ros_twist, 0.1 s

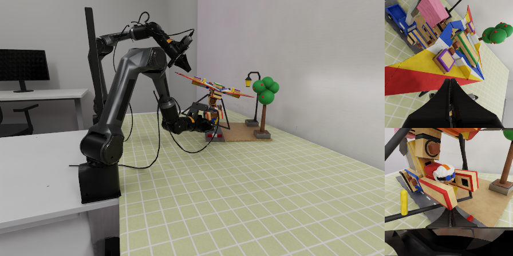R 431 -14 70, 86 48 -17, 48 -88 -7, 0. L 375 102 302, 61 -27 -75, 34 -76 56, 0. Camera 32 -842 319, 35 89 -28, 93 -36 1

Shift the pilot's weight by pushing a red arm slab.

right_twist: {linear: {x: -0.001, y: -0.003, z: 0.076}, angular: {x: 0.00, y: 0.00, z: 0.00}}
right_gripper: {position: 0.000}
left_twist: {linear: {x: 0.002, y: -0.004, z: -0.003}, angular: {x: 0.00, y: 0.00, z: 0.00}}
left_gripper: {position: 0.000}
